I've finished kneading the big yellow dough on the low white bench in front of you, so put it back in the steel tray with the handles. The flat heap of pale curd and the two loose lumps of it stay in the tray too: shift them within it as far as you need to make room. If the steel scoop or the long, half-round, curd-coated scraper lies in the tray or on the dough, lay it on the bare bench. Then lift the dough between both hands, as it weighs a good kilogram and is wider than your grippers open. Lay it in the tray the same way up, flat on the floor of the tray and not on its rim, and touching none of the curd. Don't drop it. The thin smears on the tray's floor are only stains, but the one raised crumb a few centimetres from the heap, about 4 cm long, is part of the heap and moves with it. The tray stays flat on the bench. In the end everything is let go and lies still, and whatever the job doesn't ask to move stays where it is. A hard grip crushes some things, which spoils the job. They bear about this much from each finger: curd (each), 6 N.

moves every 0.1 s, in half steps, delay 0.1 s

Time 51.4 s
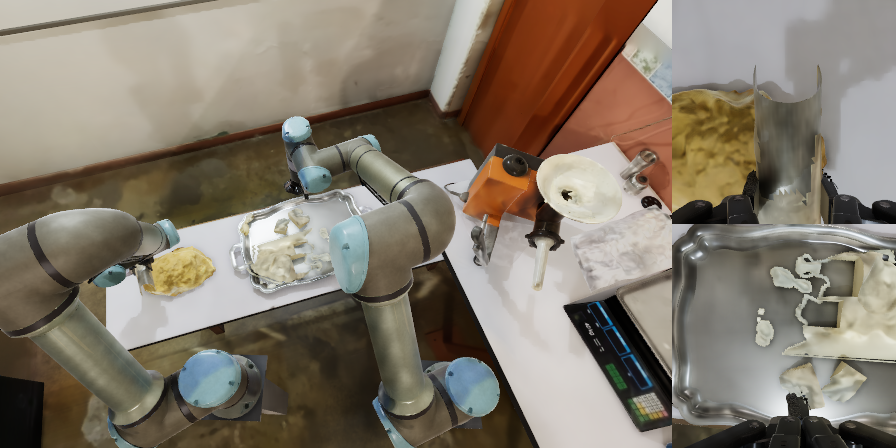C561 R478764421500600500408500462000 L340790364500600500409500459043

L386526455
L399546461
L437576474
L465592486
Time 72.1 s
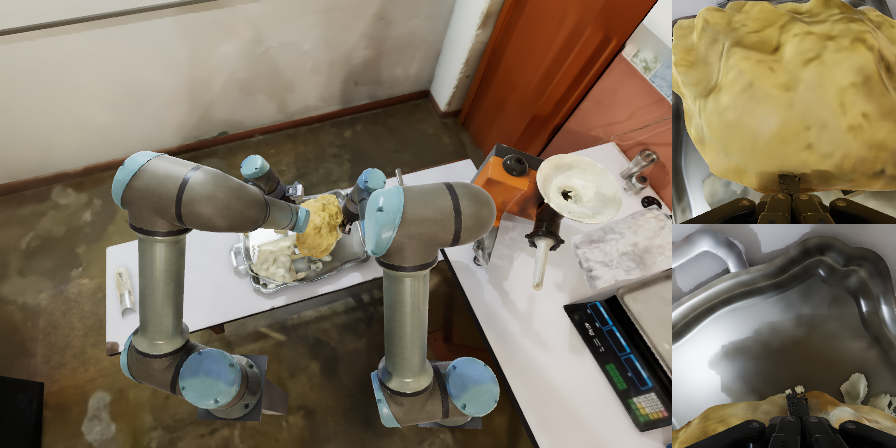C561 R510794409474596503486499401000 L471794417532595500500500400000

R519502517501490503500 L537508500499492497500
R517502516501490503500 L536506502501492498500
R517502516501490503500 L536506502499492497500
R517506516501492503500 L536508502501494498500
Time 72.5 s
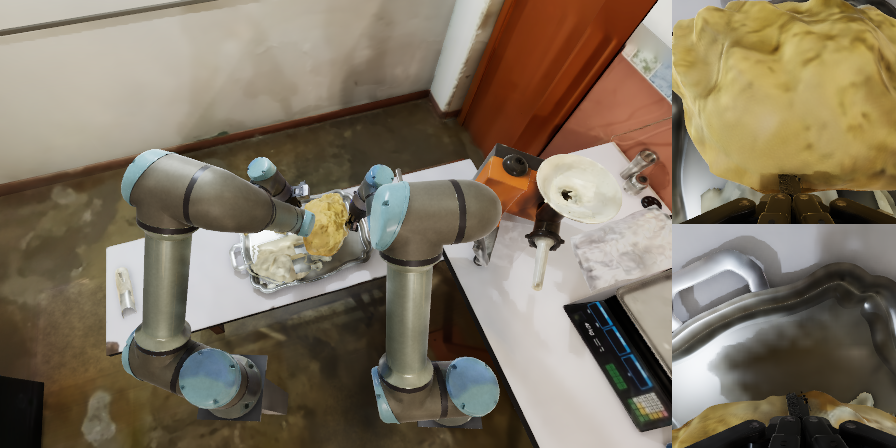C561 R515795411474596502491500400000 L475795418532595502506500400000

R515510515501492503500 L534512501499494497500
R513512512501492503500 L533514503501494498500
R510510513501492503500 L530512501
R509508510501494503500 L529510503500496500500
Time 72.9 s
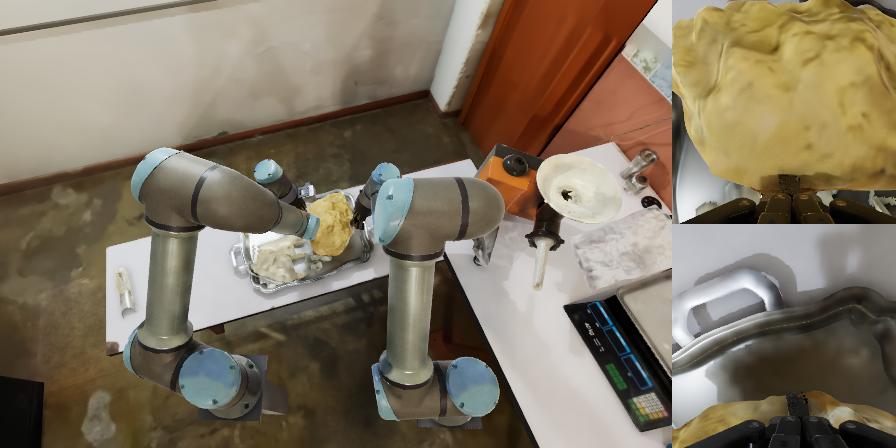C561 R519797414474596501496500400000 L479798418532595504511500401000

R507508509501494503500 L527508503
R505506509 L525508502501496498500
R502506510499494502500 L523508501
R501506507 L523506501501496498500
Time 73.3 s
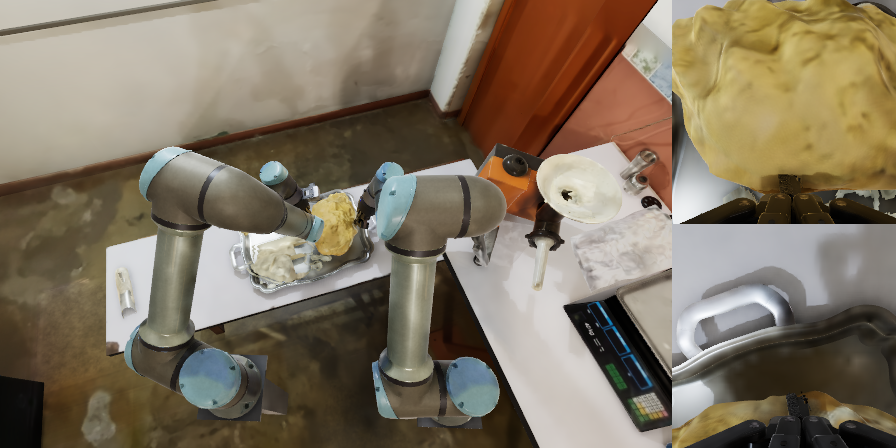C561 R522799415473596500499500400000 L482799418532595505513500401000

R498504506 L519506501
R497506503 L516504502
R495506502501498503500 L514506502
R495508502 L516508502
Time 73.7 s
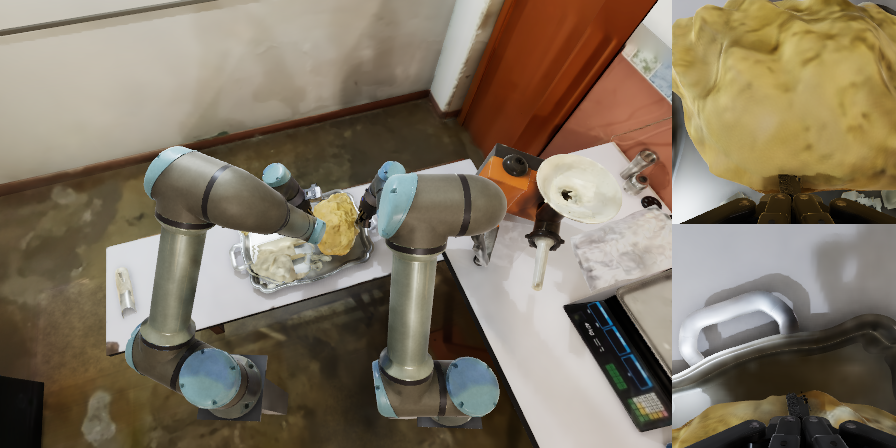C561 R523800416473596500500500400000 L483801418531595505515500401000

R495508502 L516508502501500498500
R493508501501496503500 L514506502
R492506503 L514504502
R492504503 L513504501
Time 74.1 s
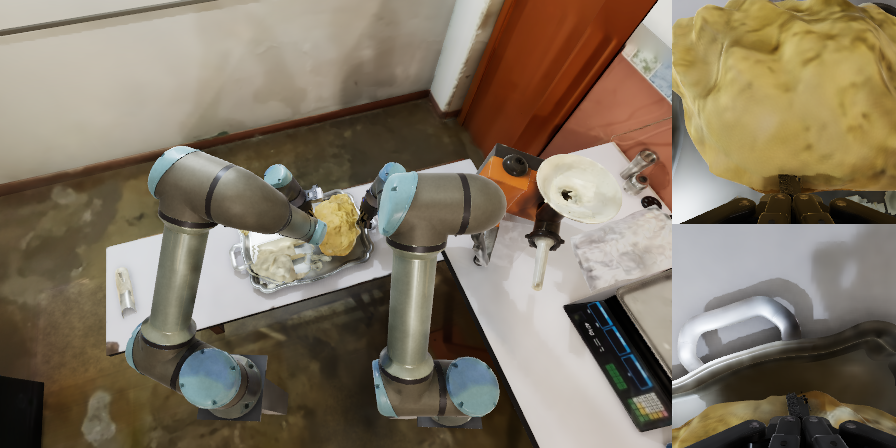C561 R524802416473596500501500400000 L484802418531595505515500401000

R492504503 L513504501501500498500
R492502503 L514504502
R492504503 L514504502
R493504501 L513504501
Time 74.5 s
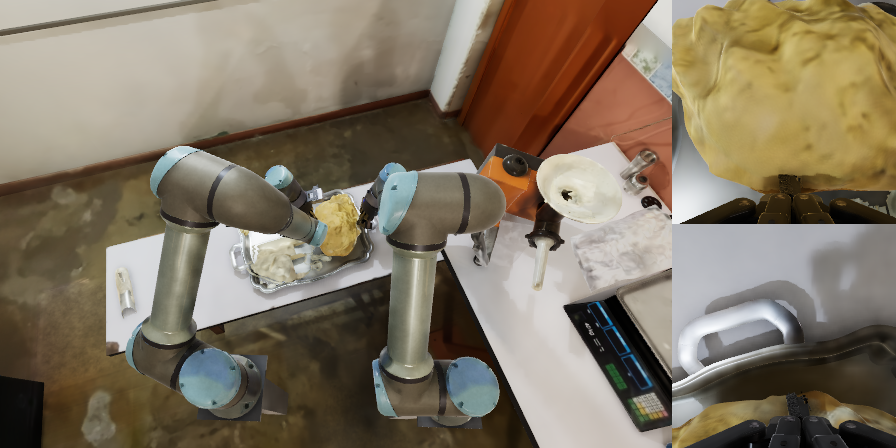C561 R525803416473596500501500400000 L485803418531595505516500401000

R493504501 L513502501
R493502501 L514502502502500496500
R491504501 L514504502
R491504501 L514504502
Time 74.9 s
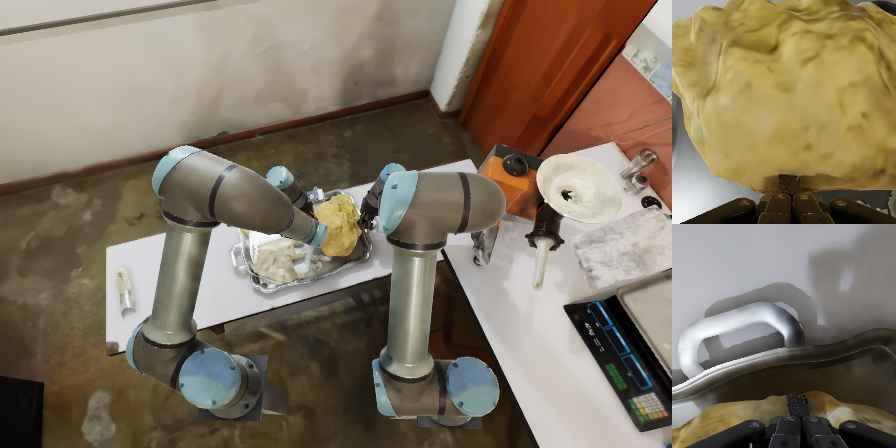C561 R525803417473596500501500400000 L485804419531595506517501401000

R490504502499498502500 L513504499
R492502503 L513502499
R492502503 L514502502
R491502501 L514500502
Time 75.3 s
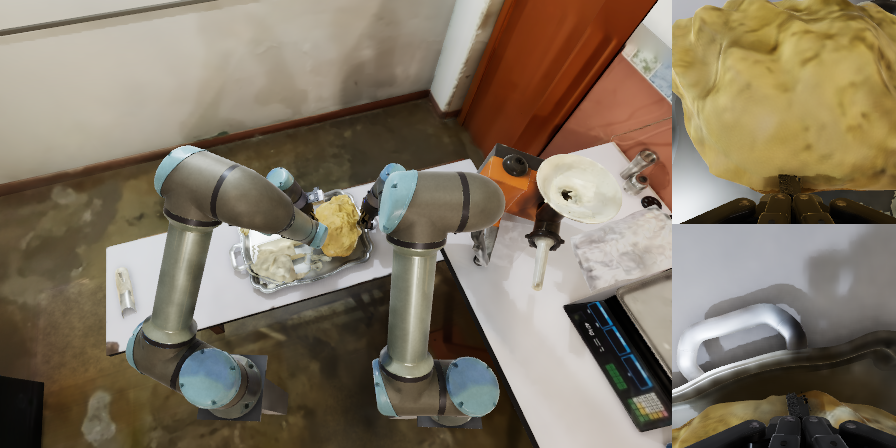C561 R525804417473596499502500400000 L485805418531595506517500401000

R491500501 L513498501
R491500501 L513496501
R491498501 L513496501
R491498501 L513496501
R491498501 L513496501
R491498501 L513496501
R491498501 L513496501
R491498501 L513496501
R491498501 L513496501
R489498500 L513496501
R489498500 L513496501
R489506495 L510504496
R488512493 L509512493
R487518490 L508518490
R487516490 L508518490
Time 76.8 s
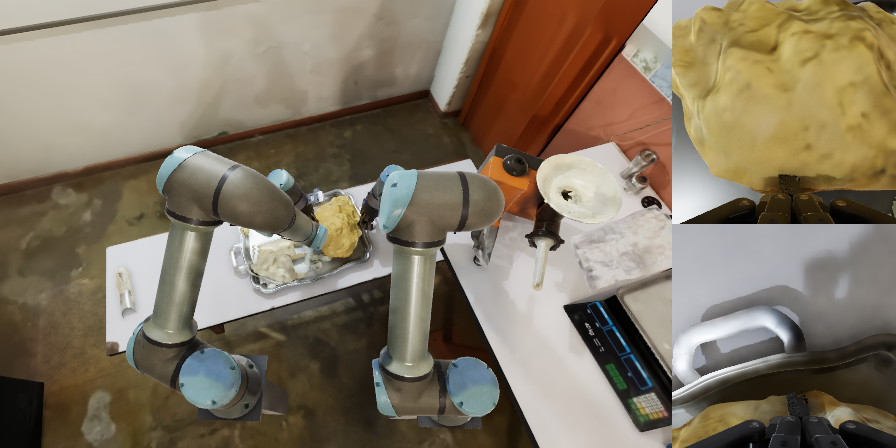C561 R525806416473596499502500400000 L485807418531595506517501401000

R486514492 L508514490
R486512492 L509512493
R487512495 L509510495
R487510495 L510510498
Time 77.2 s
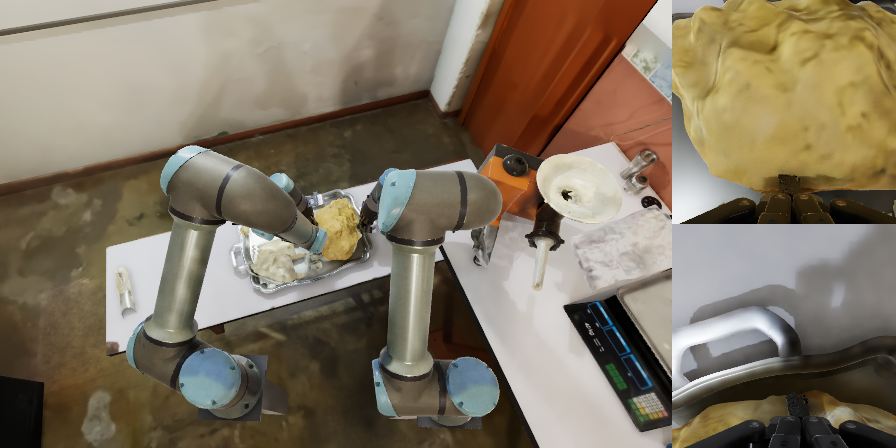C561 R525809415473596499502500400000 L485810417531595506517501401000

R488510497 L510510498
R488510497 L512510498
R487510499 L512508498
R487508499 L511506500
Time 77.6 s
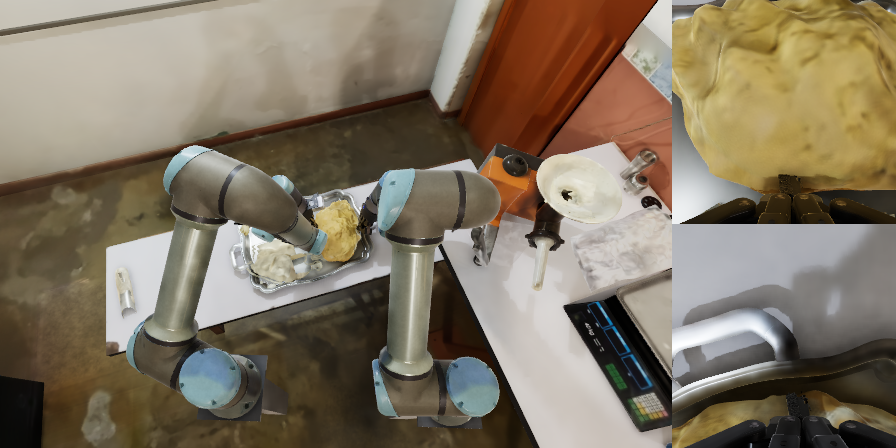C561 R525811415473596499502500400000 L485812416531595506517500401000

R487506499 L511506500
R487504499 L511506500
R487504499 L511504500
R487504499 L512504503
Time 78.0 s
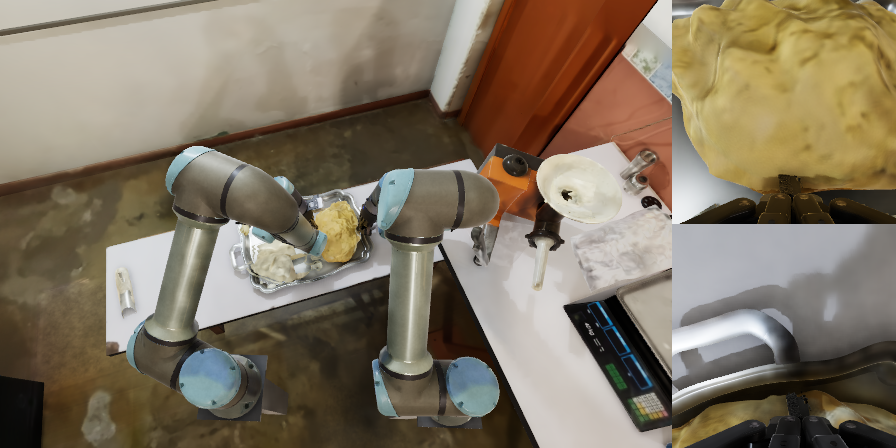C561 R525812415473596499502500400000 L485813416531595506517500401000

R487504499 L512502503
R487504499 L512502503
R487504499 L511500500
R487504499 L511502500
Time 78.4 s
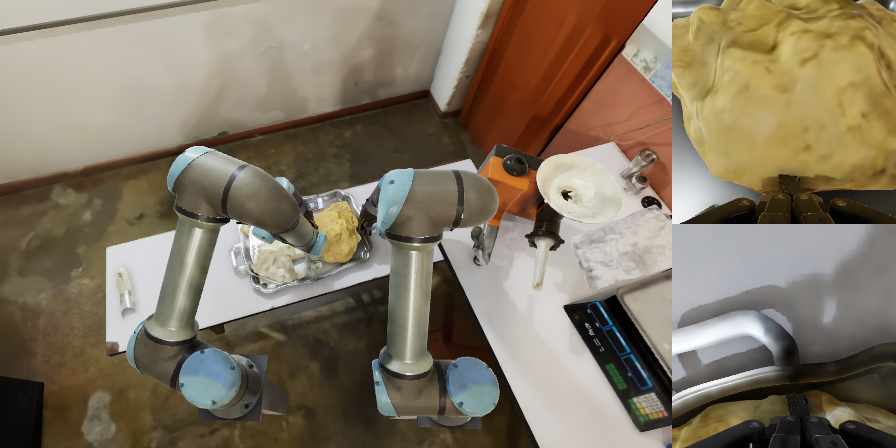C561 R525813415473596499502500400000 L485814416531595506517500401000

R489504500 L510502502
R489504500 L510504502
R489504500 L510504502
R489504500 L510502502
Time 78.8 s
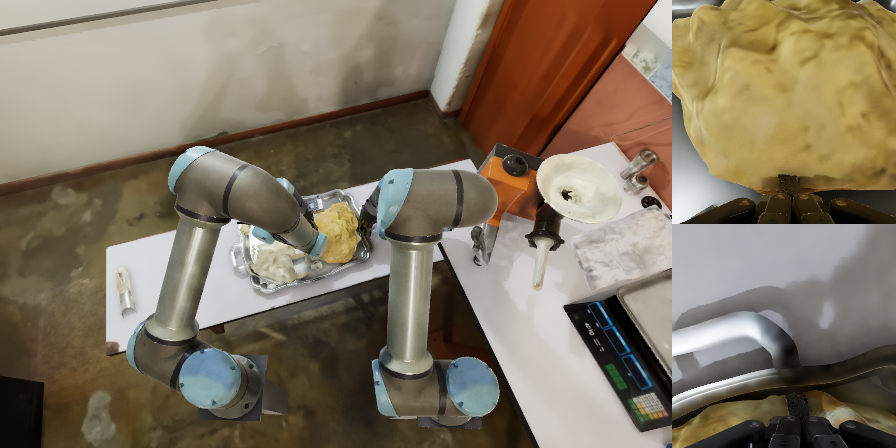C561 R525814415473596499502500400000 L485815416531595506517500401000

R489504500 L510502502
R489502500 L510502502
R489502500 L510500502
R489500500 L510498502
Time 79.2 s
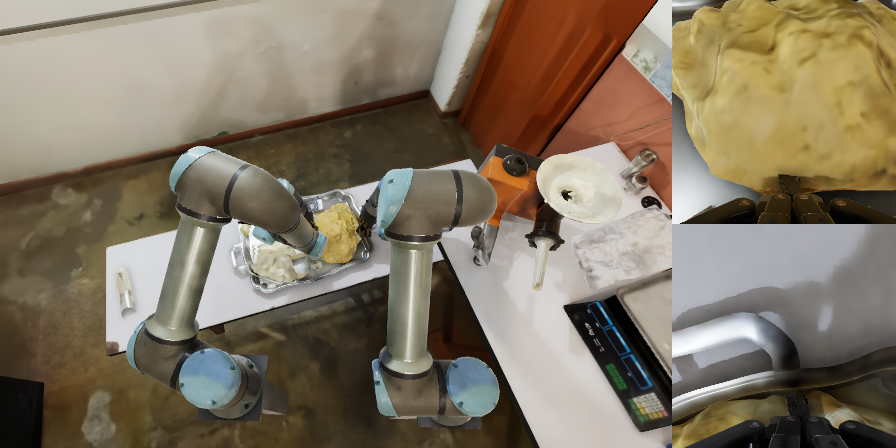C561 R525814415473596499502500400000 L485816416531595506517500401000

R489500500 L510498502
R489498500 L510498502
R489498500 L510498502
R489498500 L510496502
R489498500 L510496502
R489498500 L510496502
R489498500 L510496502
R489498500 L510496502
R489498500 L510496502
R489498500 L510496502
R489500500 L510498502
R489502500 L510500502
R488504502 L509502504
R488504502 L509502504
R489502500 L509500504
R488502497 L510500502
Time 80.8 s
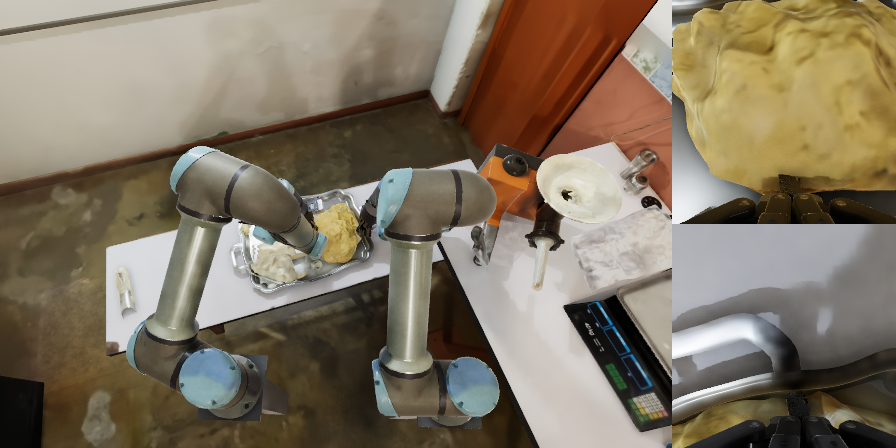C561 R525815415473596500502500400000 L485816416531595506517501401000

R488500497 L508500501
R488500497 L509500499
R488500497 L509500499
R488500497 L509498499
R488500497 L509498499
R488500497 L509500499
R488500497 L509500499
R488500497 L509498499
R488500497 L509498499
R488500497 L509498499
R497498497500498500500 L500496500
R505496498500498496500 L493494501
R507474499499498491500 L488470502
R509452504501498487500 L486450503
R502426512501498487500 L486424498498498504500
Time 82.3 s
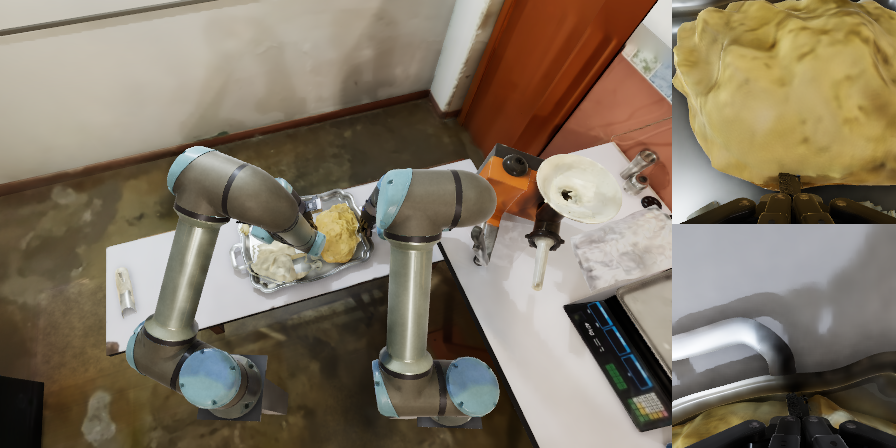C561 R526811415478597499503500400000 L483812417532594506516501401000

R500418515501500487500 L482416492496498509500
R492394529500500489500 L474390485496496520500
R489376537502498490500 L469372481495496524500
R485366541502496490500 L466362477495496528500
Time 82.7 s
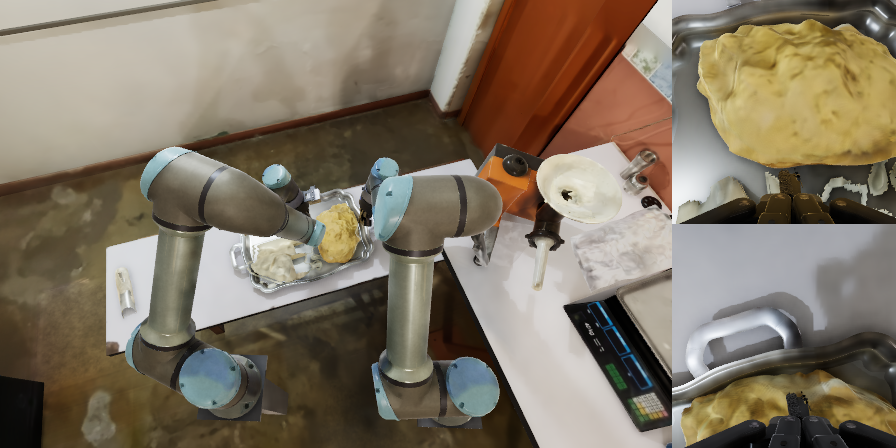C561 R525793419485599499504500400000 L479793414523597504518500402000

R484370539502496490500 L468366478494496526500
R487400531500498494500 L476396484497498523500
R491428522500498496500 L482424491498498514500
R496468509 L493466497499500508500
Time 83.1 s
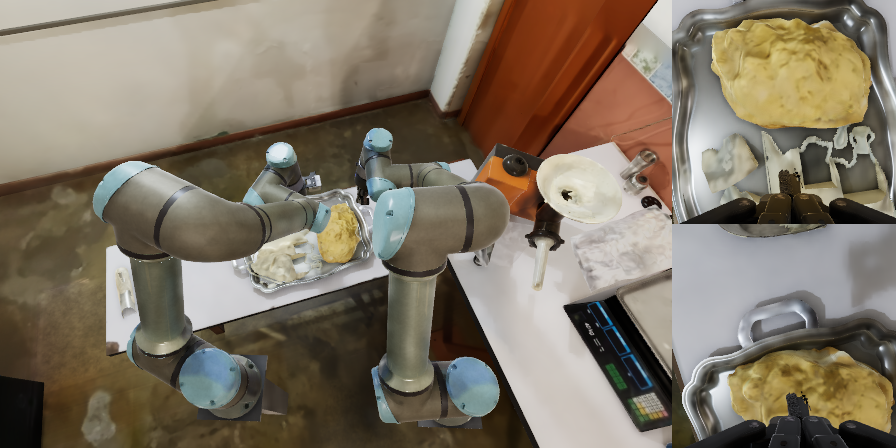C561 R523775425489599499505500400000 L474773411509600501520499402000

R498484506 L497484501
hold
hold
hold
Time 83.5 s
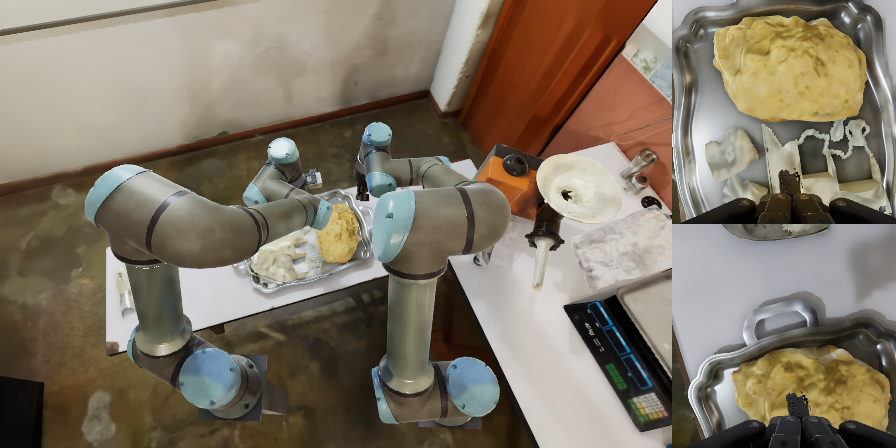C561 R523773425490599499506500400000 L474771411507600501520499402000

hold
hold
hold
hold
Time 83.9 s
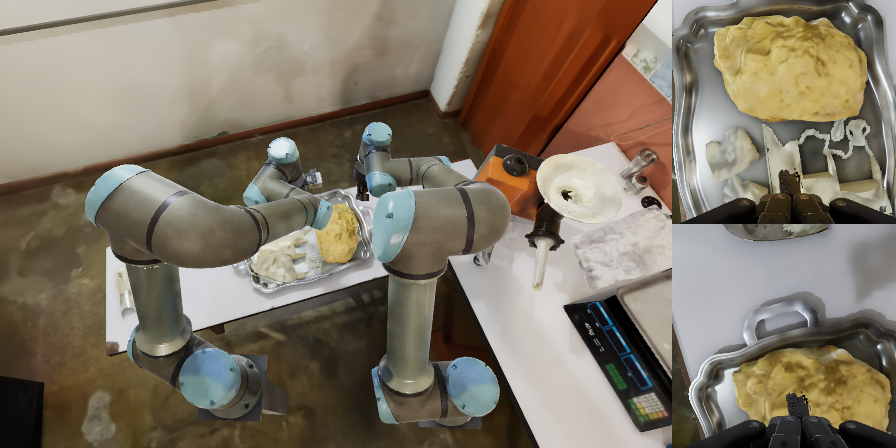C561 R523773425490599499506500400000 L474771411507600501520499402000

hold
hold
hold
hold
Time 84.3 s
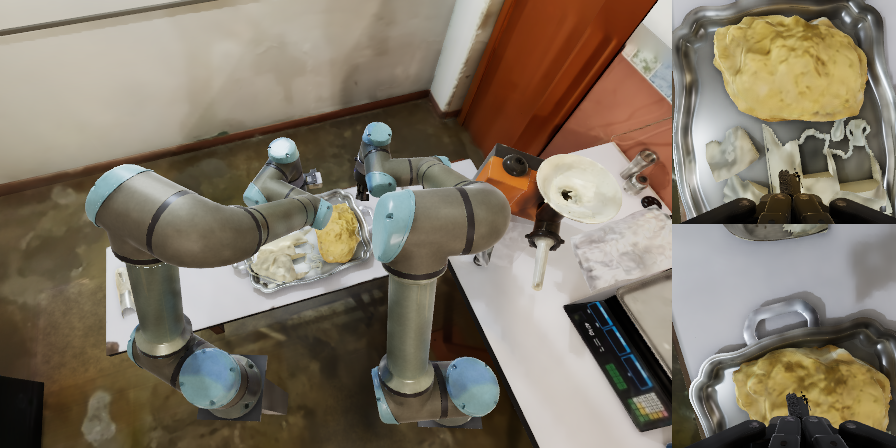C561 R523773425490599499506500400000 L474771411507600501520499402000

hold
hold
hold
hold
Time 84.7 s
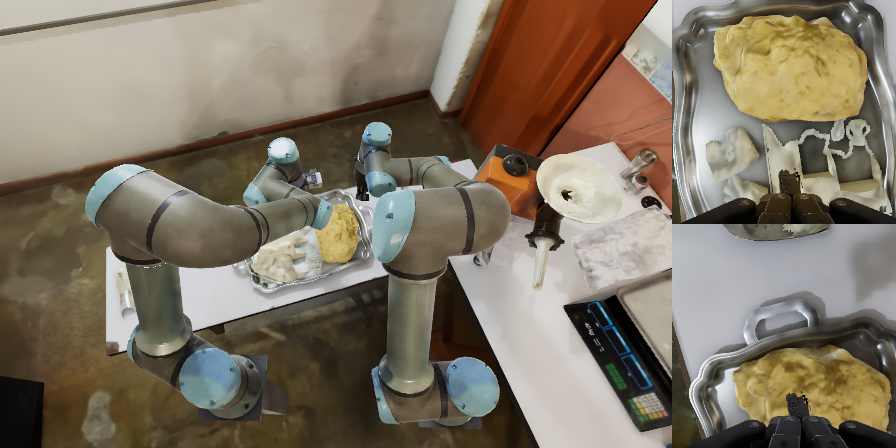C561 R523773425490599499506500400000 L474771411507600501520499402000

done
